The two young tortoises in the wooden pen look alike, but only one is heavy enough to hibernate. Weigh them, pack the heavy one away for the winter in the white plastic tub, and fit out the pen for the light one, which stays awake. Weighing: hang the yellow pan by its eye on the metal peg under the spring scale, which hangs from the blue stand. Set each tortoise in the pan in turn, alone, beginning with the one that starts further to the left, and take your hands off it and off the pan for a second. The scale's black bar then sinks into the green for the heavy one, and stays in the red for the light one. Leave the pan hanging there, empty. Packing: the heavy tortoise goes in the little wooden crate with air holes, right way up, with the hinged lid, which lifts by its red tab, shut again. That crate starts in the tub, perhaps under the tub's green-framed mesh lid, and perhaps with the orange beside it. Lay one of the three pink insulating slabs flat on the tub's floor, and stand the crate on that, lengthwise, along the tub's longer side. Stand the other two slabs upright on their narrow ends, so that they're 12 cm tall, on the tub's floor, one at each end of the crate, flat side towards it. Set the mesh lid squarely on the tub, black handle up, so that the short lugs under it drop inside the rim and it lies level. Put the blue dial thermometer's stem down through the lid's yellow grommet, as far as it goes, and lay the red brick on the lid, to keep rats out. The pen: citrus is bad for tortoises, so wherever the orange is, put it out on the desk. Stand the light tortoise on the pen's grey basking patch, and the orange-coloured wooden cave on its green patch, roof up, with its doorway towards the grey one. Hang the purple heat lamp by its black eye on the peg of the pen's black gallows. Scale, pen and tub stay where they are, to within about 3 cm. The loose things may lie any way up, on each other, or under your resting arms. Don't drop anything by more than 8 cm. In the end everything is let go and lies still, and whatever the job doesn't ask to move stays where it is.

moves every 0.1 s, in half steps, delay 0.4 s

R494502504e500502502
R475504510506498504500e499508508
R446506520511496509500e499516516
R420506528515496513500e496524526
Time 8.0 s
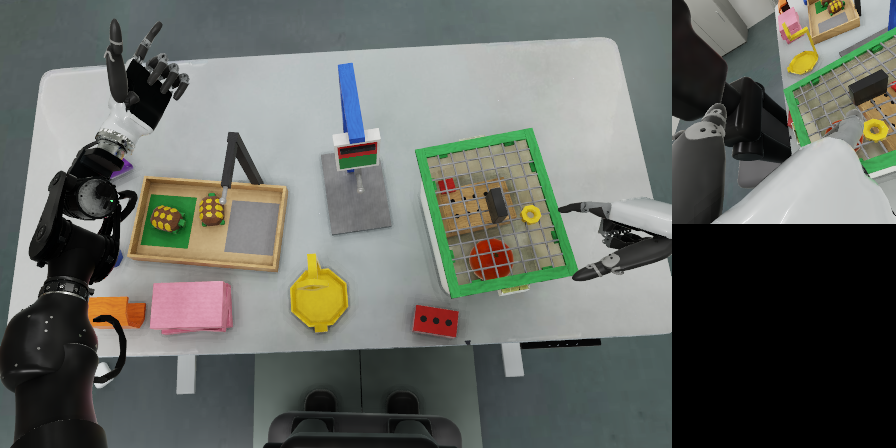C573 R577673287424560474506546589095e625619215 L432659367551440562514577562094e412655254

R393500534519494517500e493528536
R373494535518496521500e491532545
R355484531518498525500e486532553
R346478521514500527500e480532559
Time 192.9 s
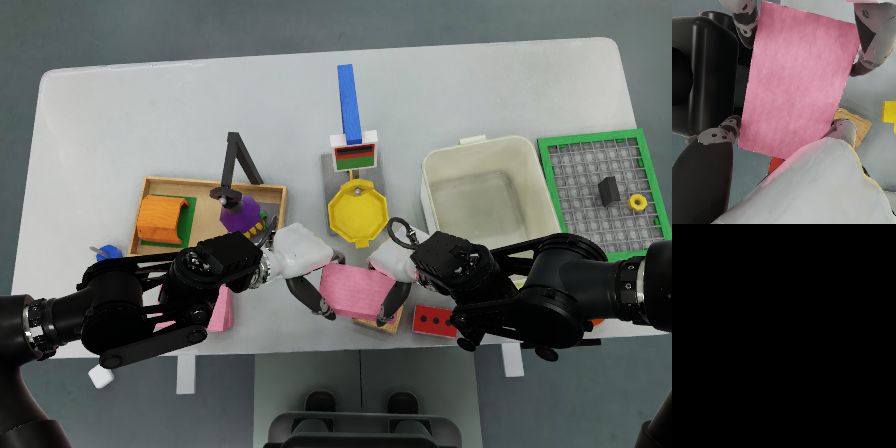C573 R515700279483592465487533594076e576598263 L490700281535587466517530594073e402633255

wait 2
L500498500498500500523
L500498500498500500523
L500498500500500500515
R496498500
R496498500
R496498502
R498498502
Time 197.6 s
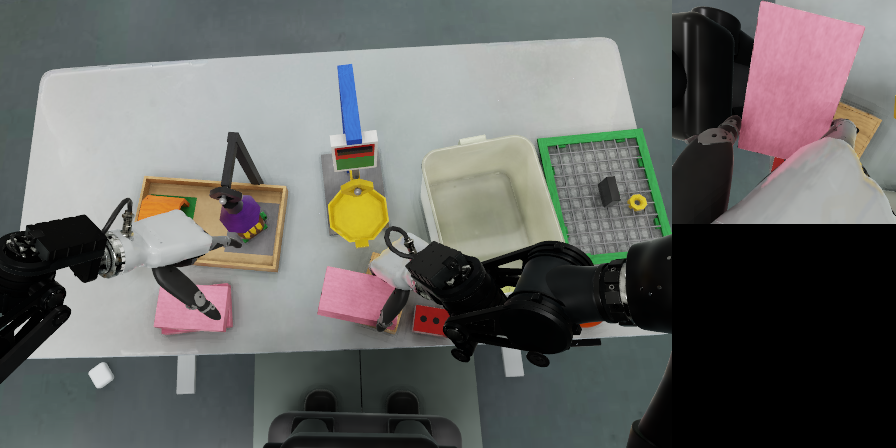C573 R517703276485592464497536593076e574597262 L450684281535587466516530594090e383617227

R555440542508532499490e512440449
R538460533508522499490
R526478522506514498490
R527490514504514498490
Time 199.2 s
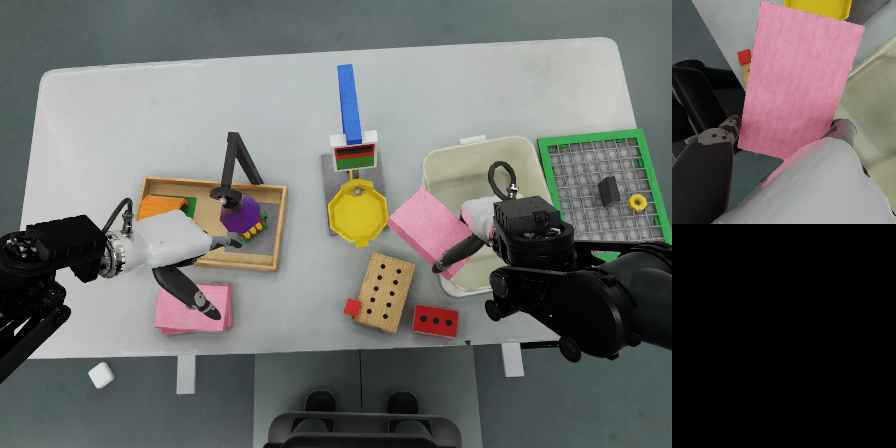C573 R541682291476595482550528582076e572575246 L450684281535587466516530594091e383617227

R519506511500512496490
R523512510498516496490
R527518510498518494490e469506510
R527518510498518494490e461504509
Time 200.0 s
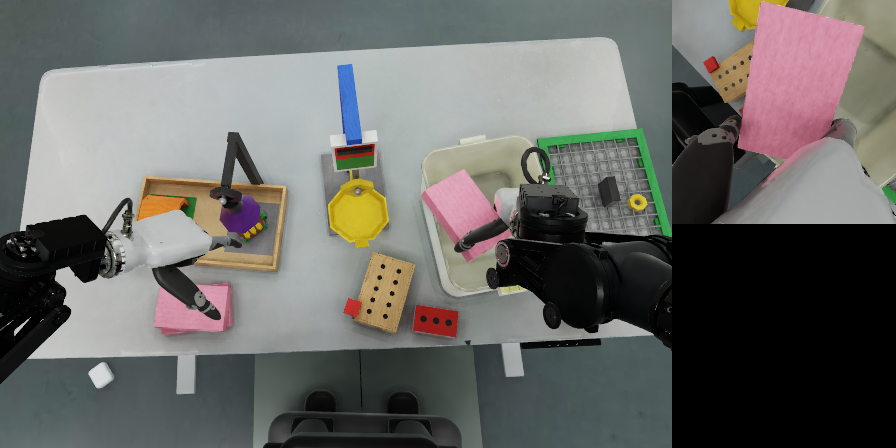C573 R551685296477596487569526568076e566576248 L450684281535587466516530594091e383617227

R518530503498514494490e467518518
R512524503498510494490
R512526501498508494490
R512530501500510494490
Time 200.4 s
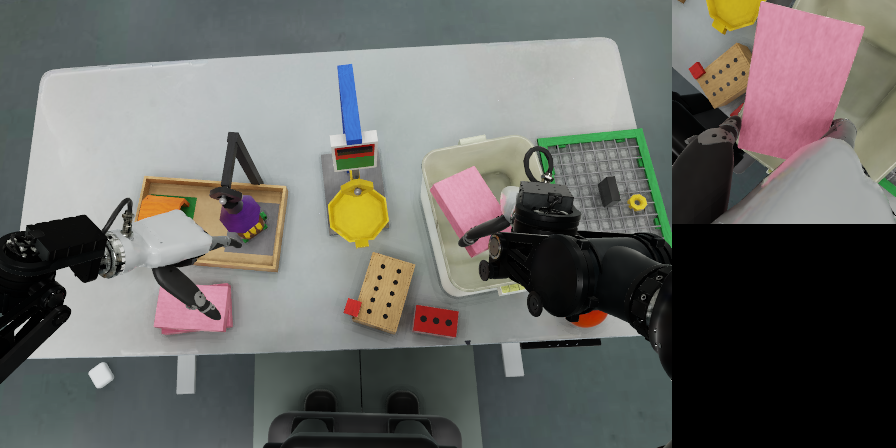C573 R554688298478597490575524562076e562578250 L450684281535587466516530594091e383617227

R510534499500510496490
R508534499498508496490
R508528499498508496490
R506530498498508496490
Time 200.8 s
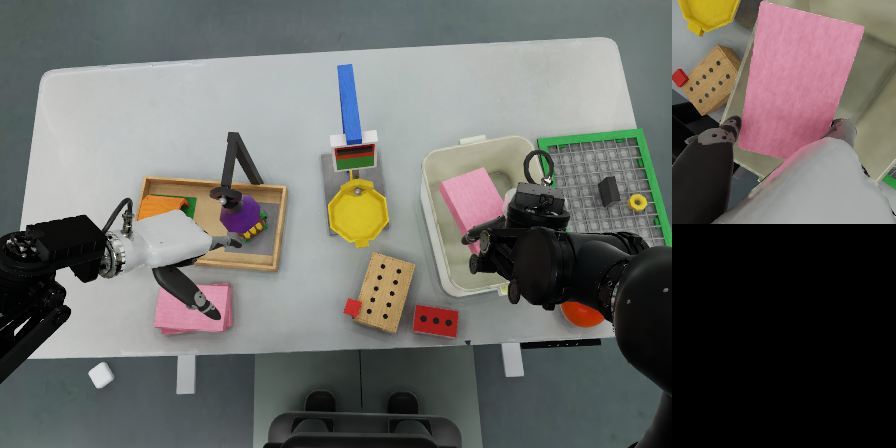C573 R555693299480598492580521556076e558581253 L450684281535587466516530594091e383617227

R506532496500506496490
R504534494500506494490
R504534494498508494490
R504530496498506496490
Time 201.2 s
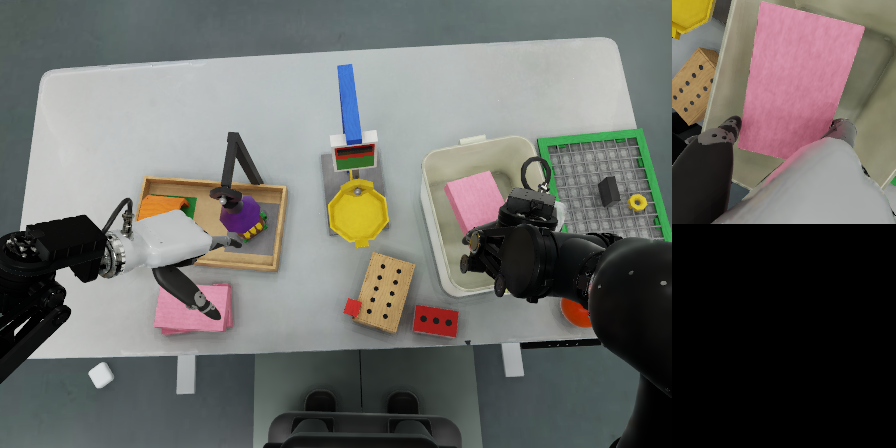C573 R557698299482598493584519551076e556586257 L450684281535587466516530594091e383617227

R504530496498504496490
R502528496500504496490
R502528494500504496490
R502526494
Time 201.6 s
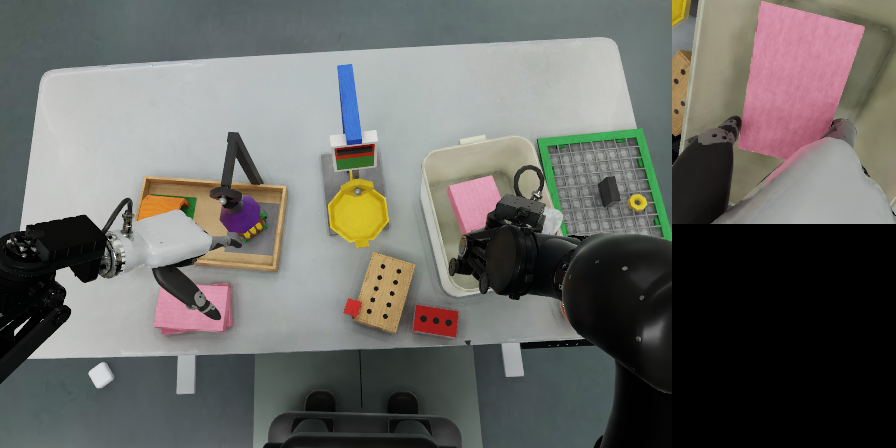C573 R557704299484599495586516547076e554591260 L450684281535587466516530594091e383617227

R502524494498504498490
R502522496
R502518496498504498490
R500516496
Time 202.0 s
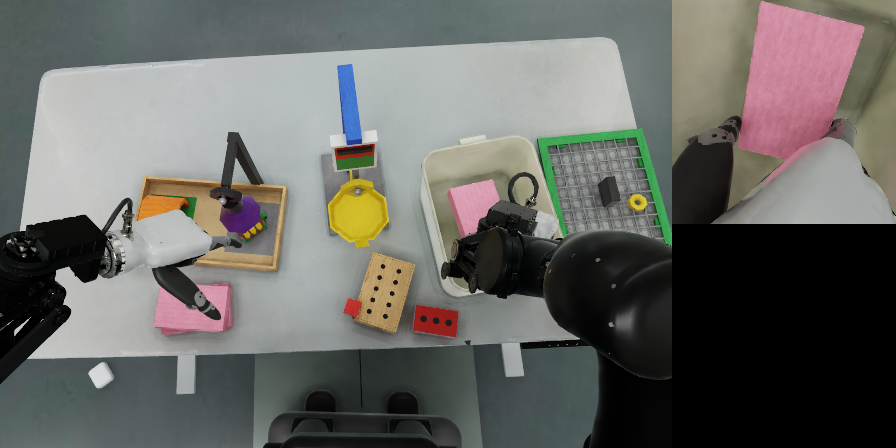C573 R557709299486599496588514545076e552595262 L450684281535587466516530594091e383617227

R500516496500502496490
R502516496
R500514494
R500512496
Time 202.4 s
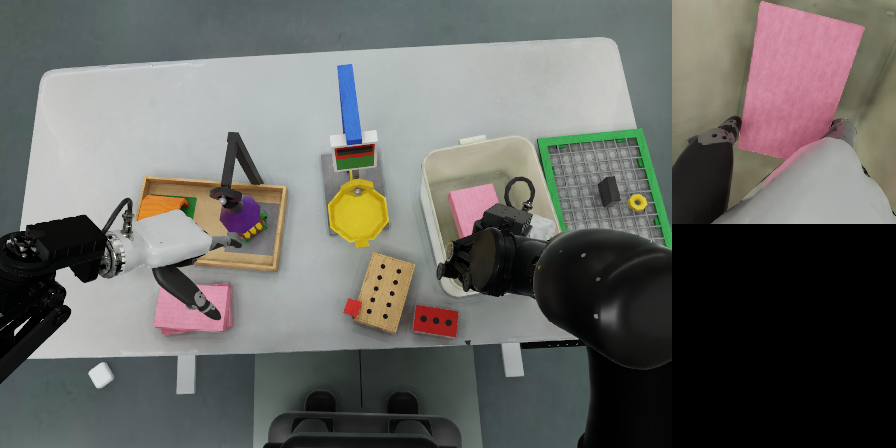C573 R557712299486599496589514543076e552598263 L450684281535587466516530594091e383617227

R500512496500502498490
R500514496
R502514496
R502512496498502498490
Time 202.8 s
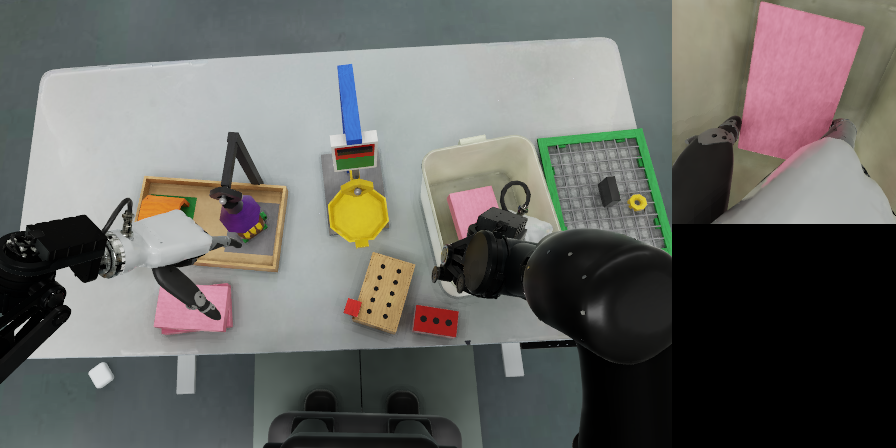C573 R557714299488599497590513543076e551600264 L450684281535587466516530594091e383617227

R502512496
R502512496
R502512496500502498490
R502512496
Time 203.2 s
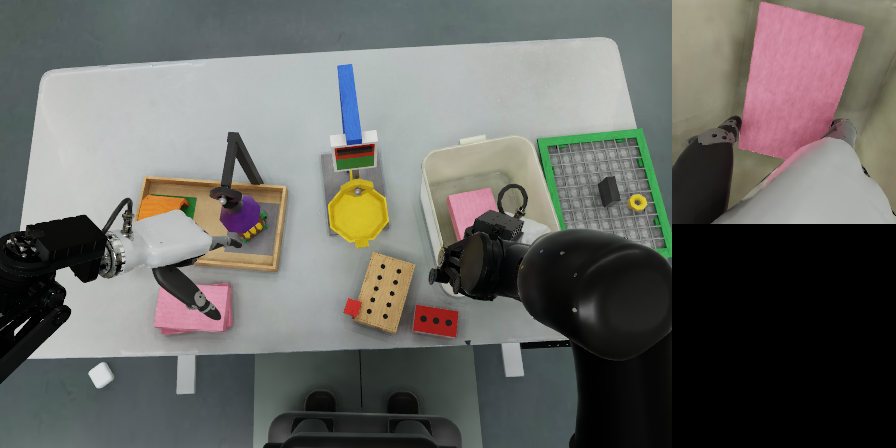C573 R557716299488599497590512542076e550602264 L450684281535587466516530594091e383617227

R502512496
R500508496
R502504496
hold
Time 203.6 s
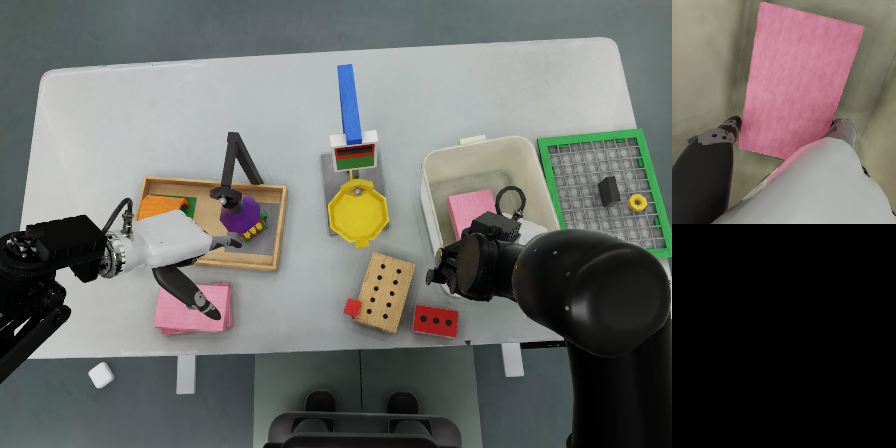C573 R557718299489599498591511541076e550603265 L450684281535587466516530594091e383617227

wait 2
R502506500
R502512500
R500514500
R500512500
R502510502
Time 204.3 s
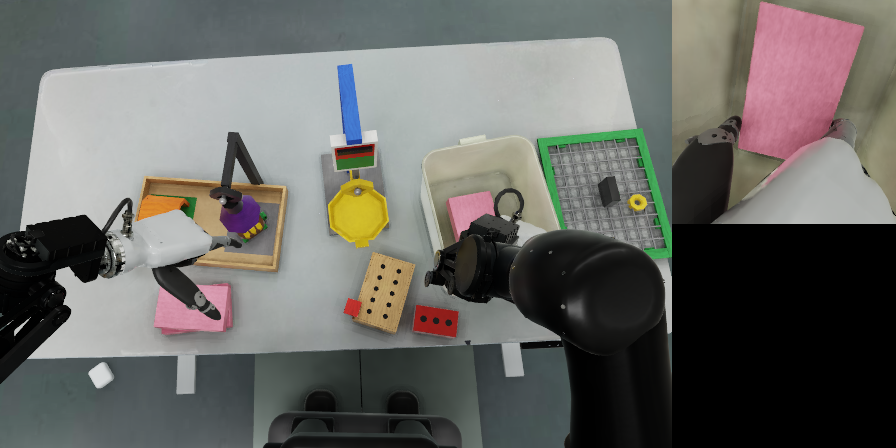C573 R557719299489599498591511540076e549605265 L450684281535587466516530594091e383617227

R502510502
R500510502
R500510502
R500510502
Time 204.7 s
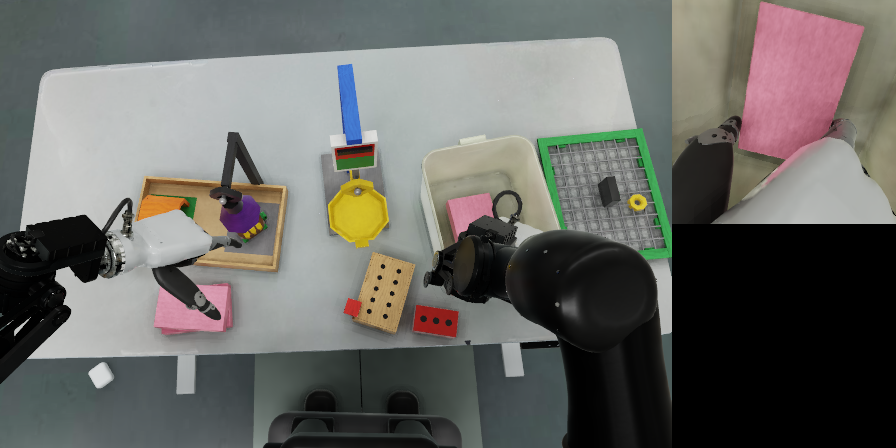C573 R557722299489599498591511540076e549607266 L450684281535587466516530594091e383617227

R500510502
R500510502
R500510502
R498510500
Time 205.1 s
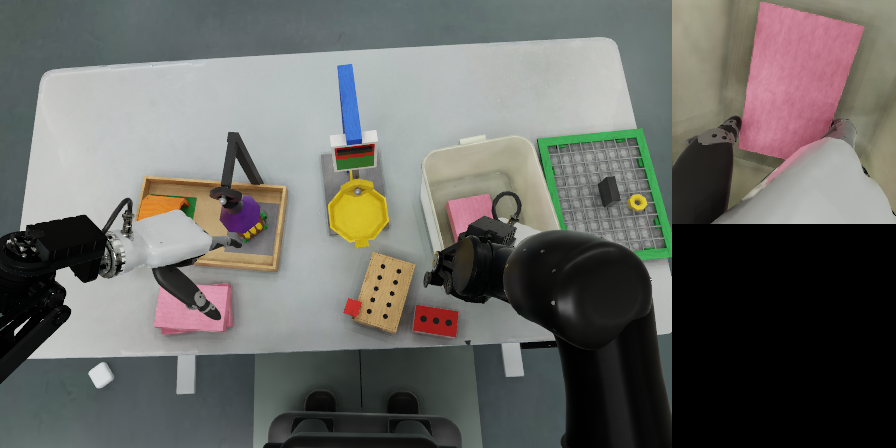C573 R558723299489599498591511540076e549609266 L450684281535587466516530594091e383617227

R498510500
R500508500
R500504502500500500521
R500500502500500500521
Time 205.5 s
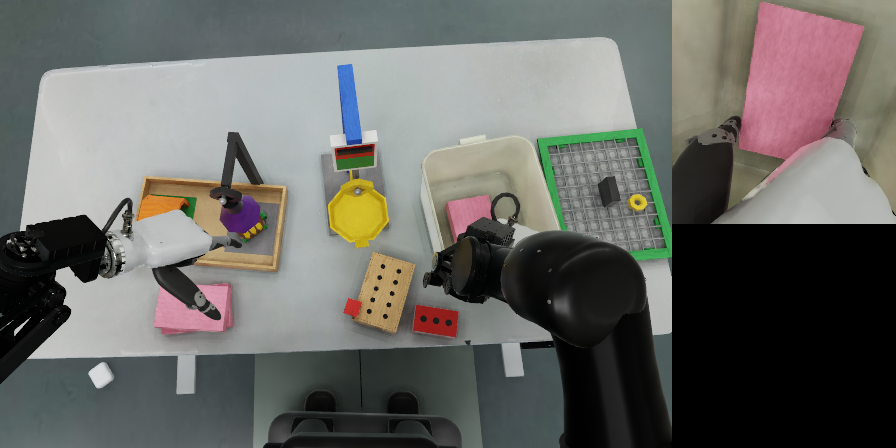C573 R557725299489599498591511540076e549610267 L450684281535587466516530594091e383617227

R500500500500500500514
hold
hold
hold
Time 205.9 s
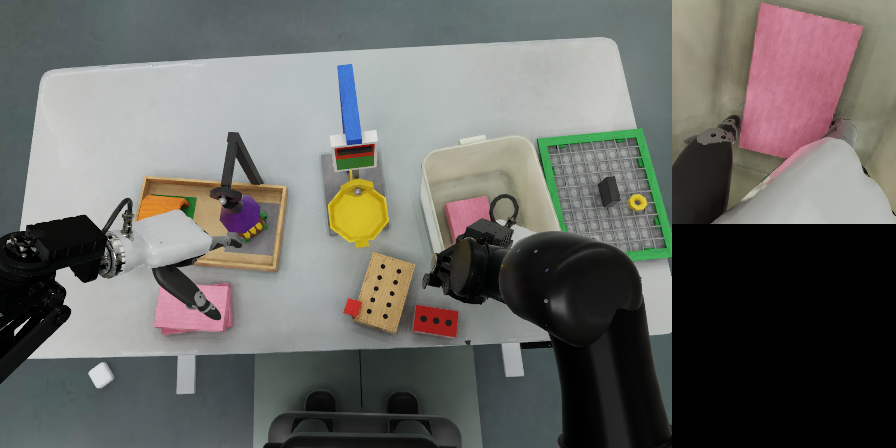C573 R557726299489599498591511540090e549611267 L450684281535587466516530594091e383617227

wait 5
R500470500
R500440500500496500500
R504412504500482500500
R506402504500468500500
R508398505502464500500
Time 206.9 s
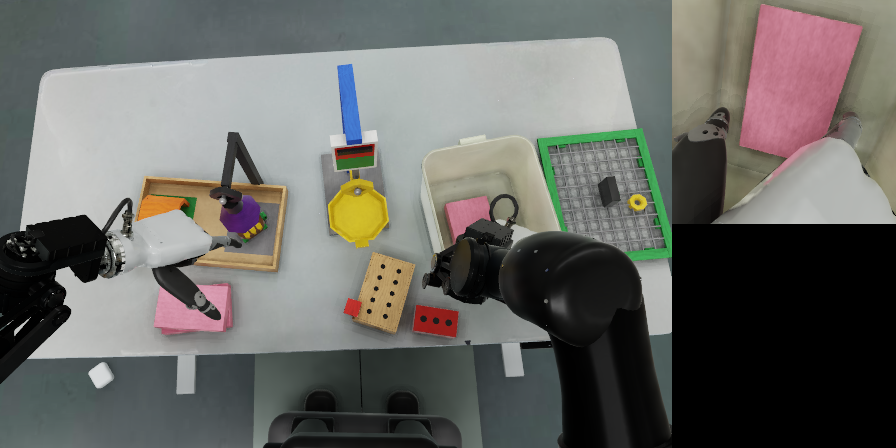C573 R558725298489599497591511540091e549608266 L450684281535587466516530594091e383617227

R506400502500464502500
R504408502500464502500e538420451
R502414502502464502500e544428449
R502426500502464504500
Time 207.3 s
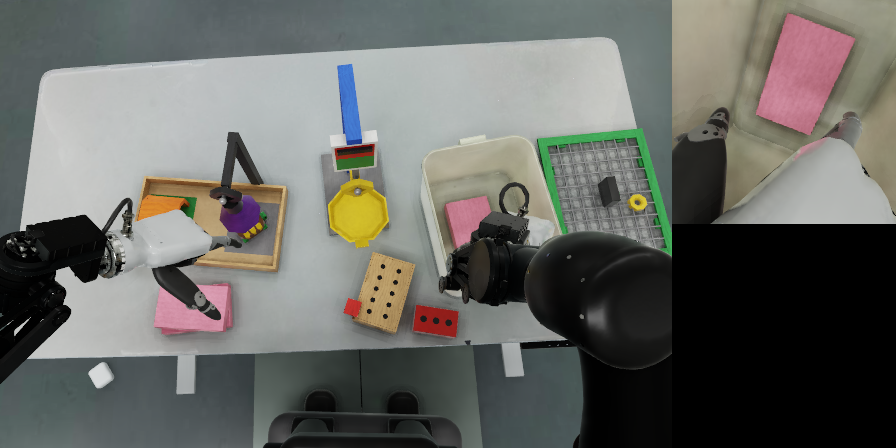C573 R559708297491599493581511557091e552594260 L450684281535587466516530594091e383617227

R502434500502464504500
R498446500502464504500
R496454500502462502500
R492470497502462502500
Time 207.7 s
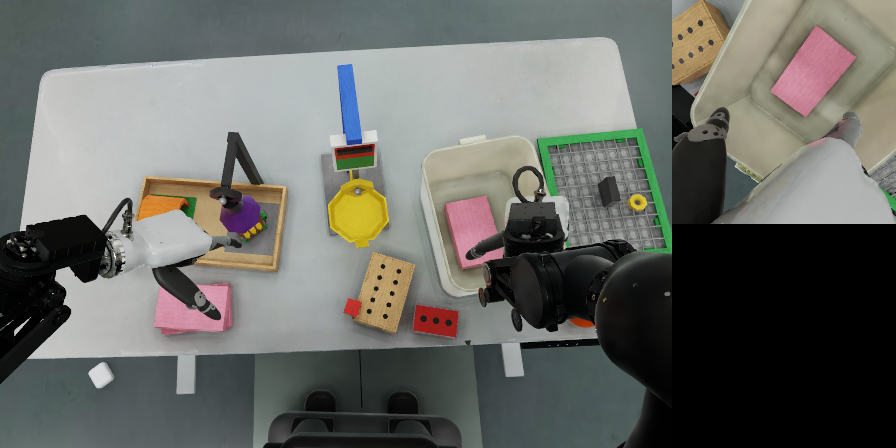C573 R560692296493599489563513577091e557580251 L450684281535587466516530594091e383617227

R490480497502464504500
R484494495502464502500
R478502494504464502500
R475508490502468500500e510504505
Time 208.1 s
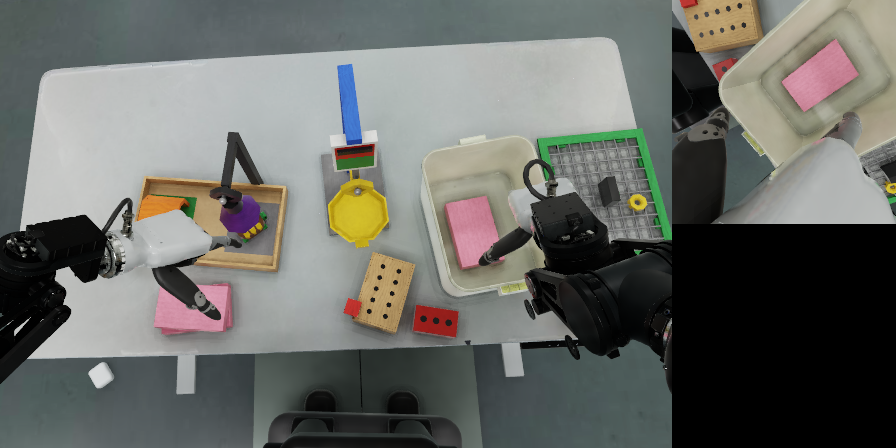C573 R560684295495599488539513591091e562573245 L450684281535587466516530594091e383617227

R477512490502476500500e506506506
R475512492502478500500
R482510493500484498500
R479510492500486498500
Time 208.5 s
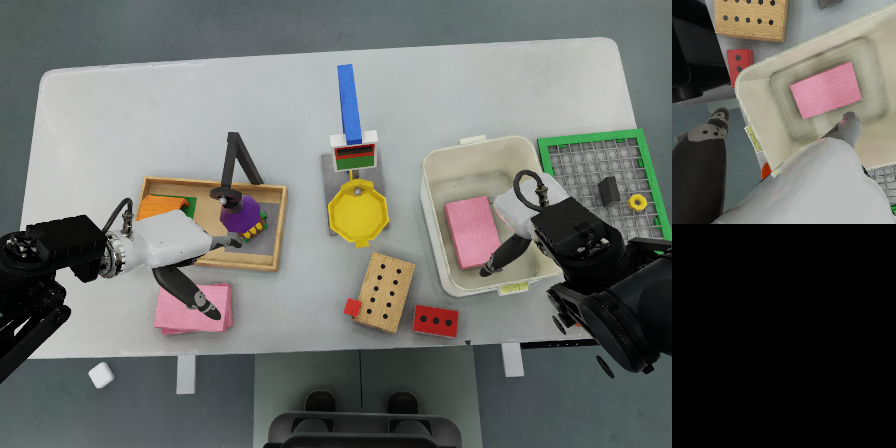C573 R556683294498599488514512598091e564572244 L450684281535587466516530594091e383617227

R475512492502486500500
R475514492502484498500
R475514492502484498500
R476512494502486498500
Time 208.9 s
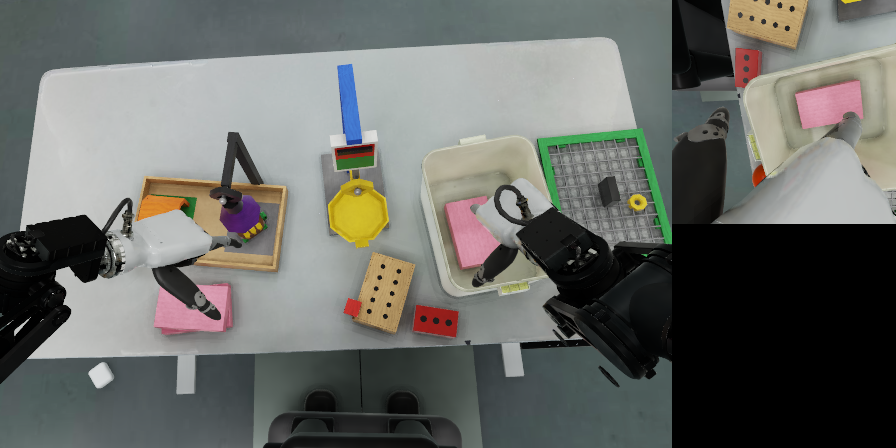C573 R552685293500599489502511599091e563573245 L450684281535587466516530594091e383617227

R477512492500488498500
R475510492500486498500
R474510494502486500500e501508510
R474512494502486500500e505510512
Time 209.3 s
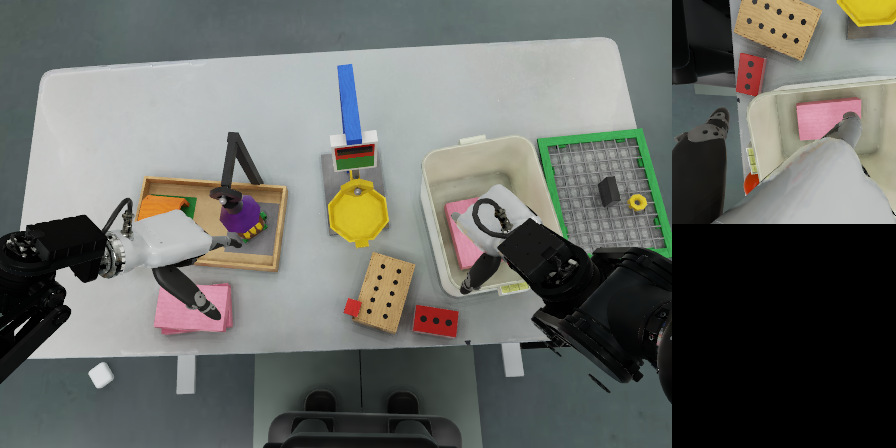C573 R546688292502600491491509599091e560574246 L450684281535587466516530594091e383617227

R476512494500490500500
R476510496500488500500
R474510496502486500500
R472510496502484500500
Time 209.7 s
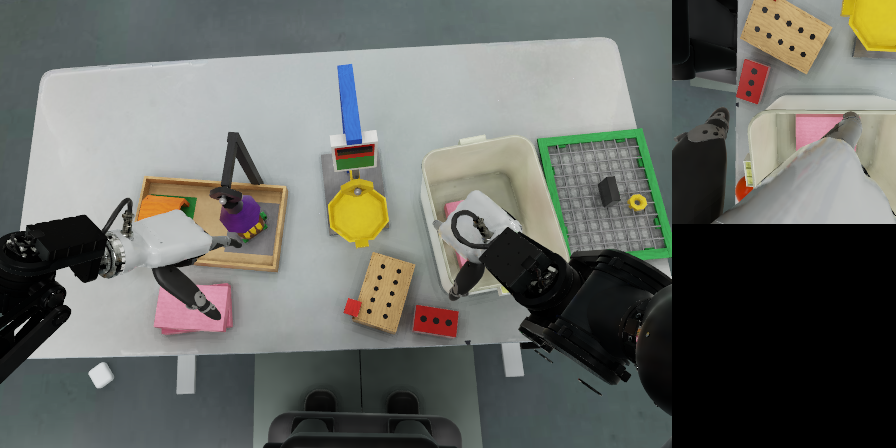C573 R541690290503600493482508598091e558576248 L450684281535587466516530594091e383617227

R472512494500484498500e505512512
R474510496500486500500e511512513
R480512499500490500500
R476514498502486500500
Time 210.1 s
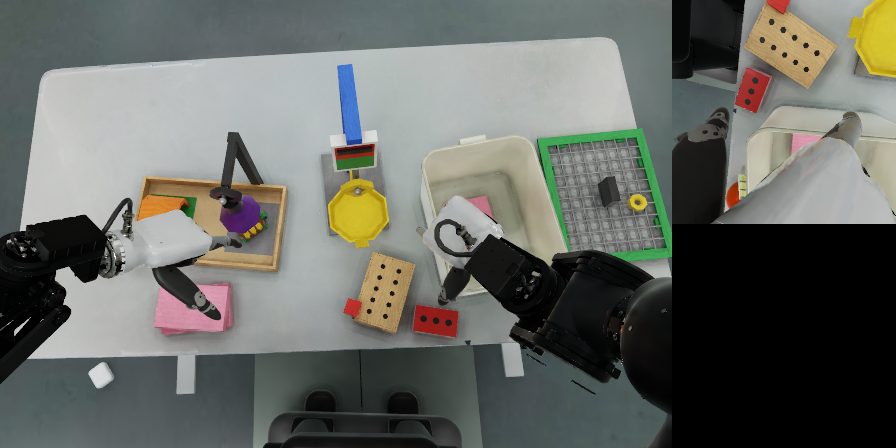C573 R536692289504600494473507596091e558578250 L450684281535587466516530594091e383617227

R472516496502484500500
R474516496500484500500e507518517
R476514496500484498500e515516517
R484516499502488498500
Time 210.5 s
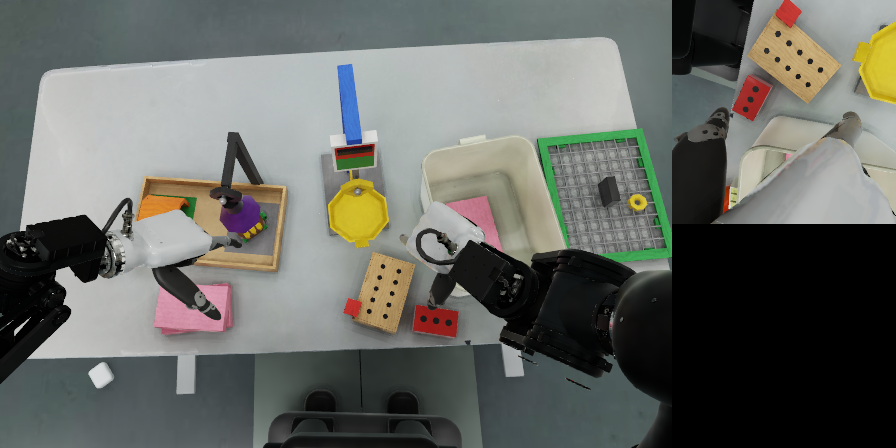C573 R531694289505600495463507593091e557580252 L450684281535587466516530594091e383617227

R482520499502486500500
R480524497502484500500
R480524497502484498500e504526520
R484522497502486498500e513524519
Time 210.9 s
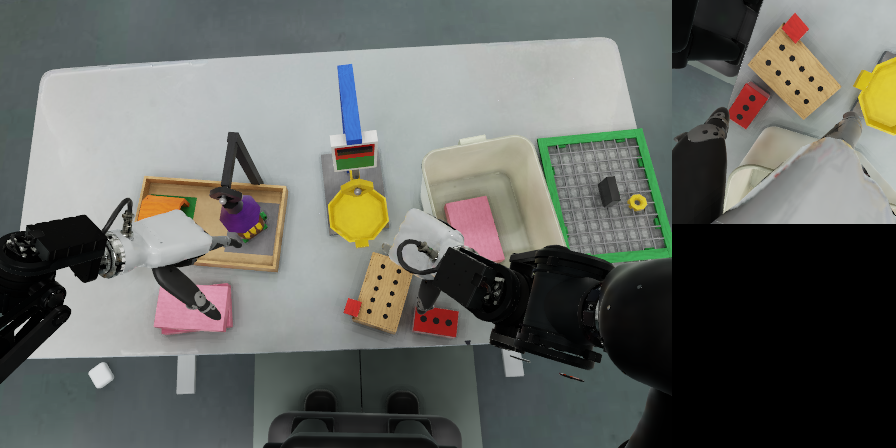C573 R526697288507600496453506588091e557583255 L450684281535587466516530594091e383617227

R490522497502490498500
R490524497502488498500
R486524497502488498500e509526517
R490522497502490498500e517528517
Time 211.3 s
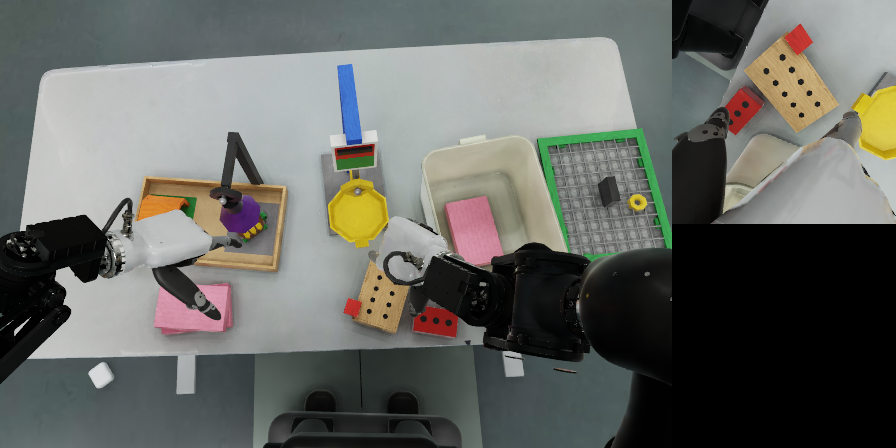C573 R522701287507600499443505582091e556587258 L450684281535587466516530594091e383617227

R496520498500492500500
R494518500500492500500
R494514500500494498500
R494514498502494498500e515520511
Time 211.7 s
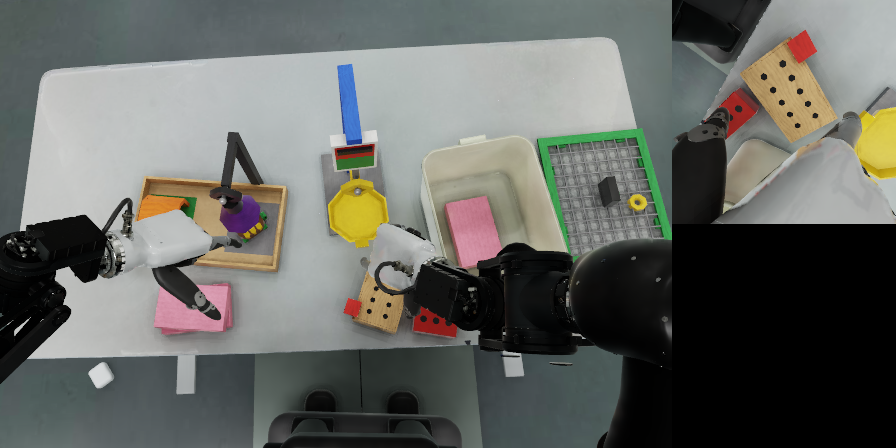C573 R520705287509600502436504577091e557591261 L450684281535587466516530594091e383617227

R496514498502494498500e523522512
R502514500500498500500
R500512500500496500500
R498510500
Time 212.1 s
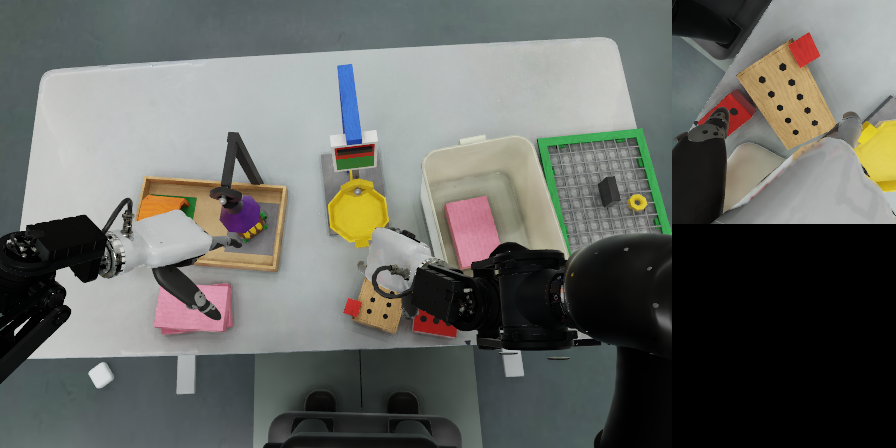C573 R518708287510599504432504573091e558595262 L450684281535587466516530594091e383617227

R496510500502496500500e516516507
R496510500e519518507
R502512500500498498500
R500510500500496498500
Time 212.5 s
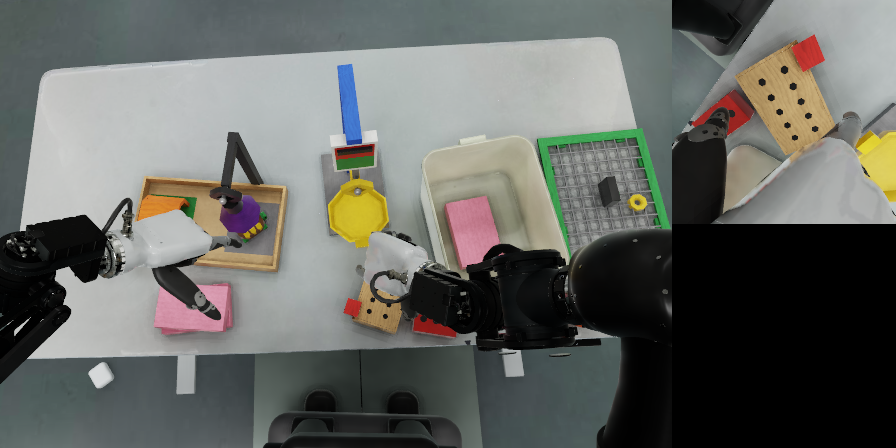C573 R519710286510599504430504572091e560598264 L450684281535587466516530594091e383617227

R496510500502494500500
R498510498e516518507
R498510500500496498500e519520507
R502512502
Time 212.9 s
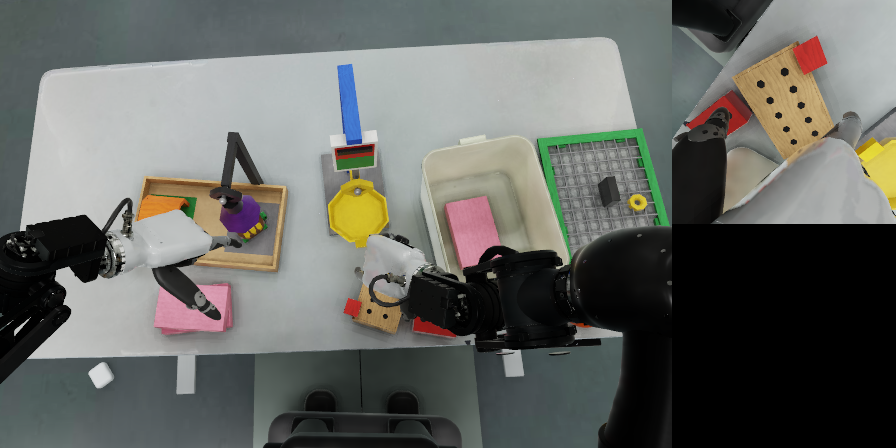C573 R518712286511599506428504569091e562601265 L450684281535587466516530594091e383617227

R500510500502498500500
R498506498
R500502498
R500500500
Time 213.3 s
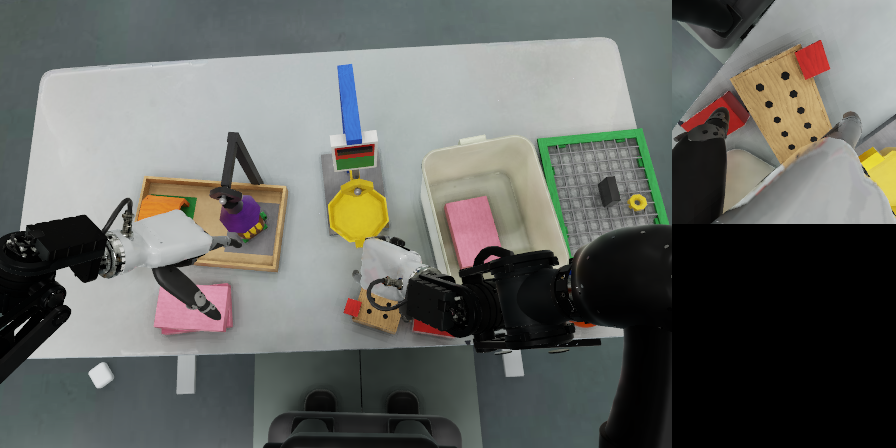C573 R518714286511599507426504567091e563603266 L450684281535587466516530594091e383617227

hold
R500508500
R500514500
R500516500
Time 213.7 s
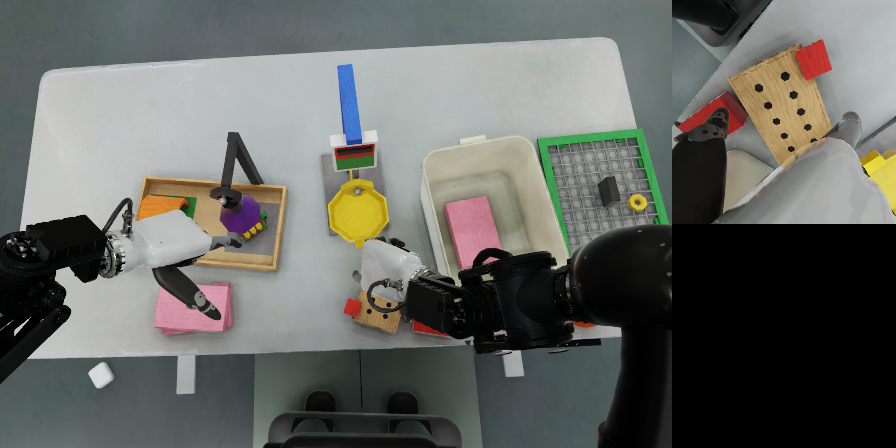C573 R518715286511599508426503567091e563604267 L450684281535587466516530594091e383617227

R498516500
R500514502e518522505
R500512500e522522506
R506512500
R502512500
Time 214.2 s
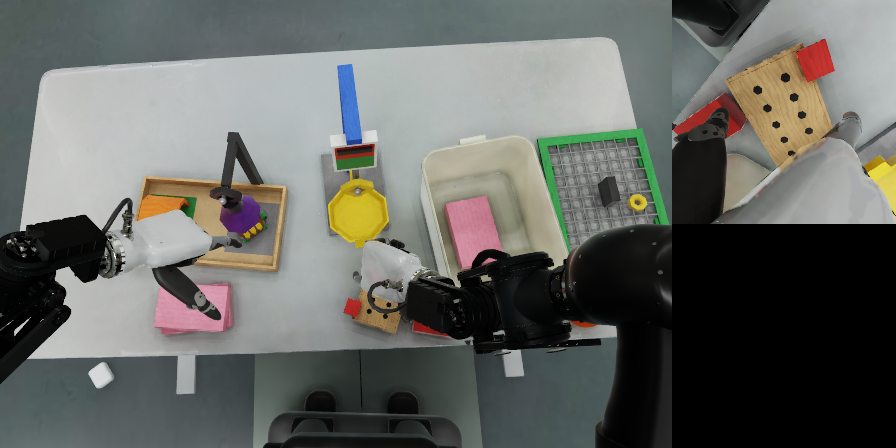C573 R518717286511599508426503567091e564607267 L450684281535587466516530594091e383617227

R500510502
R500510502
R500510502e518518503
R500510502e520520501
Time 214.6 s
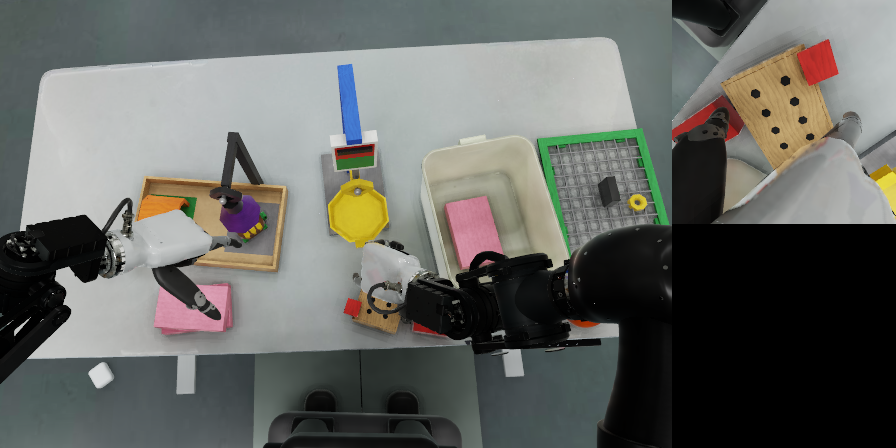C573 R518719286511599508426503567091e566610268 L450684281535587466516530594091e383617227

R508512501
R504512500
R502510500
R502510500
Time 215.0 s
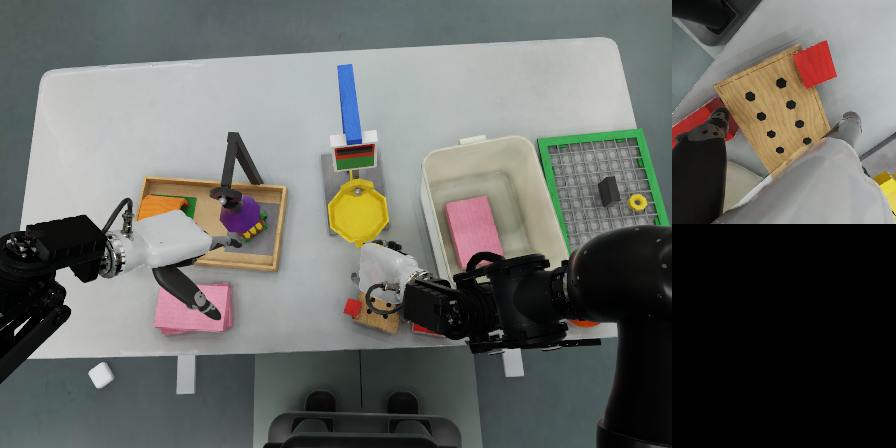C573 R517721287511599508425503566091e567612268 L450684281535587466516530594091e383617227

R500506502500500500473e510512501
R500502500500500500473e510508501
R504502500498500500485
R504502500500500498485
